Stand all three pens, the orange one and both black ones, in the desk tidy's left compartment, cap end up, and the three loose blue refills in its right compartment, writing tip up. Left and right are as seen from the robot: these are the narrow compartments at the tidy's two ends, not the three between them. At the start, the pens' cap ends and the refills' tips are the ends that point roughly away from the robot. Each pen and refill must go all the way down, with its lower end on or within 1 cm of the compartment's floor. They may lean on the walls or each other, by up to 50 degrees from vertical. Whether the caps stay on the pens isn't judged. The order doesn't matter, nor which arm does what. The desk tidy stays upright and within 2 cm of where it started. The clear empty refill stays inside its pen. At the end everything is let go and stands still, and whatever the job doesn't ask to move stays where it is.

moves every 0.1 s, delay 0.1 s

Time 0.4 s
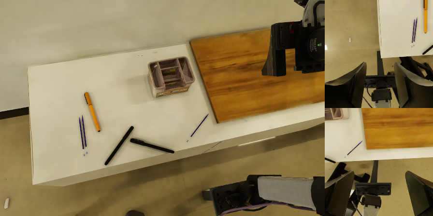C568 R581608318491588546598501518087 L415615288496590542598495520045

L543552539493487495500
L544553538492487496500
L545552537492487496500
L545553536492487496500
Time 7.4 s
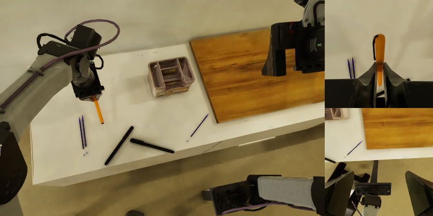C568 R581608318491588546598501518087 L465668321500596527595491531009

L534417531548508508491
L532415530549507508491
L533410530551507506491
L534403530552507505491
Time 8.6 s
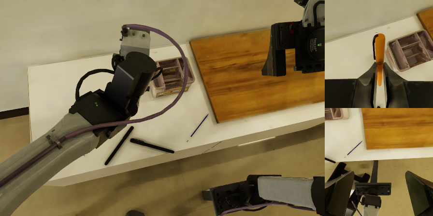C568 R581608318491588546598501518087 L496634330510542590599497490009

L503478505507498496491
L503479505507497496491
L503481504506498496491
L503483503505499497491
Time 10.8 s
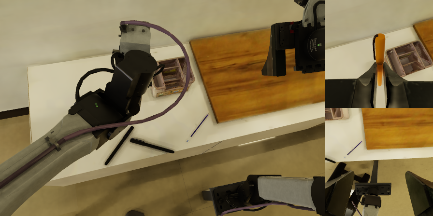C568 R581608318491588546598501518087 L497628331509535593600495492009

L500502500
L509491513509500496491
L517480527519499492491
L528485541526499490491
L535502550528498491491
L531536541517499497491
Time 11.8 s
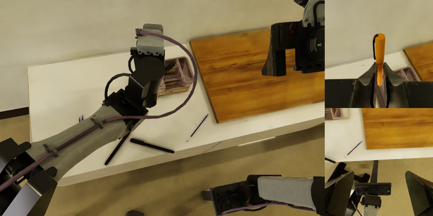C568 R581608318491588546598501518087 L507633346510510599599488491009

L503511503
L503514503
L503515503
L503516503
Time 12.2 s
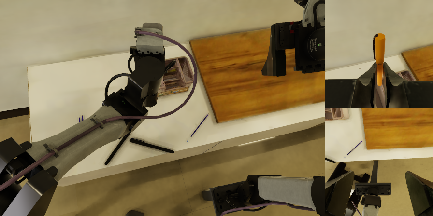C568 R581608318491588546598501518087 L507631347510507599599486491009

L502515502499500503491
L501509500
hold
hold
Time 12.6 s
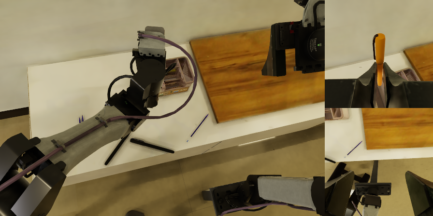C568 R581608318491588546598501518087 L508635348510508599599489491009

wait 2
L499502499
L499502499
L499502499
L499502499
L499502499
hold
L500513500497500502491
L501523502496500503491
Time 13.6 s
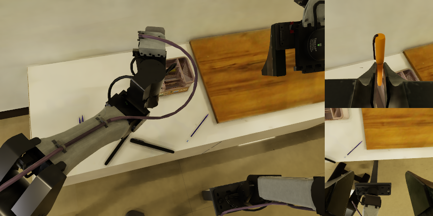C568 R581608318491588546598501518087 L508635347510507599599489491009

L503535503495500504491
L503545504494500505491
L503547504494500504491
L503543503495500504491
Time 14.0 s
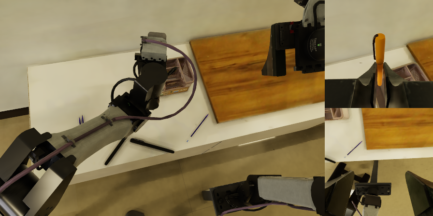C568 R581608318491588546598501518087 L509644348510512599599492491009

L502536503496500503491
L502531502497500502491
L502520502
L501511502
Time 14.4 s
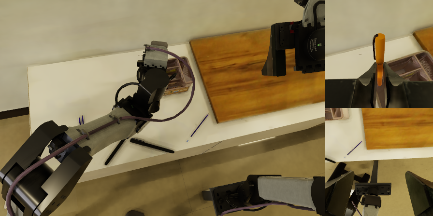C568 R581608318491588546598501518087 L509655349509518598600496491009

L501505501
L501503501
L500504501
L500504501
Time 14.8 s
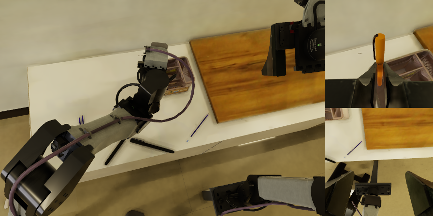C568 R581608318491588546598501518087 L509656349509517598600496491009

L500505501
L500505500
L500503500
hold
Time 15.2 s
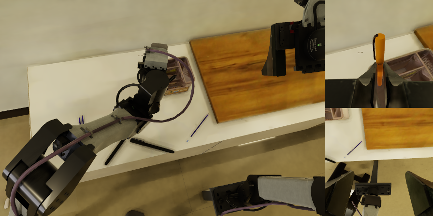C568 R581608318491588546598501518087 L509657349509518598600496491009

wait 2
L500499500500500499515
L500499500500500500515
L500499500500500500513
hold
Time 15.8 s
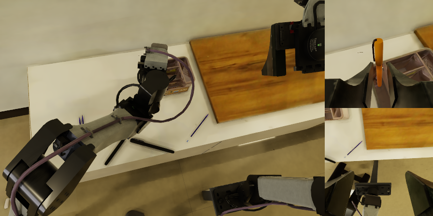C568 R581608318491588546598501518087 L509657349509518598600496491023

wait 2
L500484500502500498500
L500469500505500496500
L494479473491499500500
L487488446478499504500
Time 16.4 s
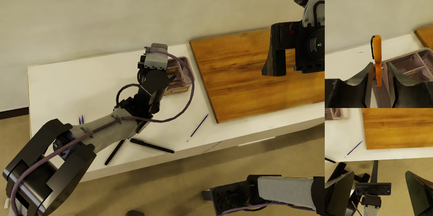C568 R581608318491588546598501518087 L509657349509518598600496491024

L470494431465498503500
L455500430458496500500
L440514438454494498500
L430529442450493498500
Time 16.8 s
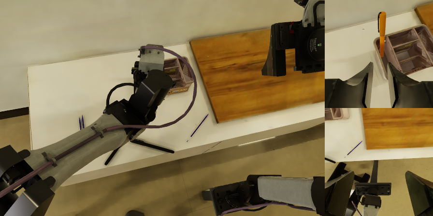C568 R581608318491588546598501518087 L504652332509543590600494493024

L428534444449493498500
L432528443449494496500
L439515444452494494500
L443504447455494492500
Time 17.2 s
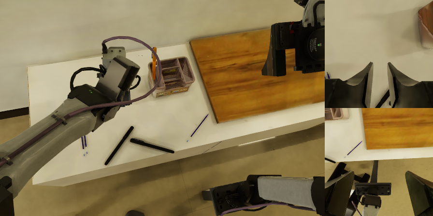C568 R581608318491588546598501518087 L480664321501579561600493507024

L445504452458494492500
L445508455459494493500
L459519465466496496500
L473528473472498498500
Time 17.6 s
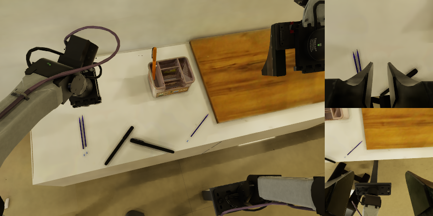C568 R581608318491588546598501518087 L460666314502595531597491522024

L489519477481501499500
L499505482488503498500
L501493487493502498500
L501491489494502498500
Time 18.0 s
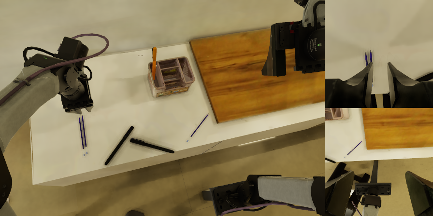C568 R581608318491588546598501518087 L456675311501599517597495526024

L500491489494502498500
L500491489494502498500
L500494489494502499500
L499496489495501500500
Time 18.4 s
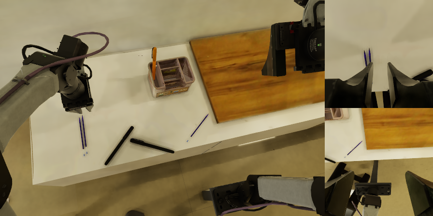C568 R581608318491588546598501518087 L456673310503599515597494524024

L498498491496500500500
L499499494
L499499498
hold
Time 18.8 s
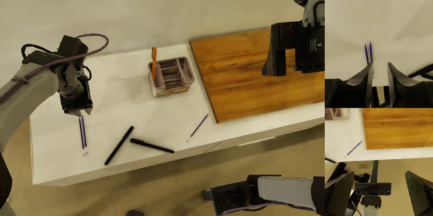C568 R581608318491588546598501518087 L456672308503599511597494524024

hold
L499500502
L500500502
L500500502
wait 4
L499510499498501501500
L497521496494502502500
L497529494492502503500
L496534492490503503500
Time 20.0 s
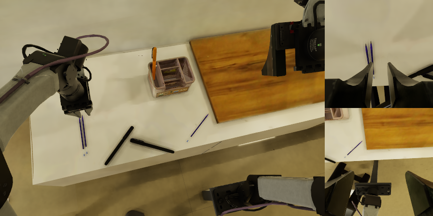C568 R581608318491588546598501518087 L456674307503600509597495524024

L497524495493502502500
L498513498497502502500
L499506500
L499505500
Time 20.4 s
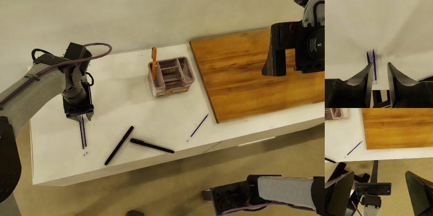C568 R581608318491588546598501518087 L455680305501600502597499523024

L499505500
L499505500
L499505499
L500505499
L500504499
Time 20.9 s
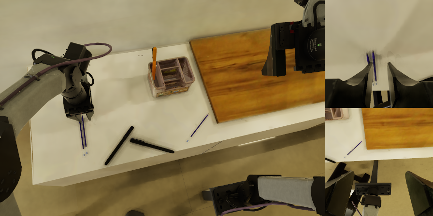C568 R581608318491588546598501518087 L455681306501600502598498522024

L500503498
L499501499
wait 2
L499501499
L498502498
L498505498498500501500
L498506497
L498508496497500501500
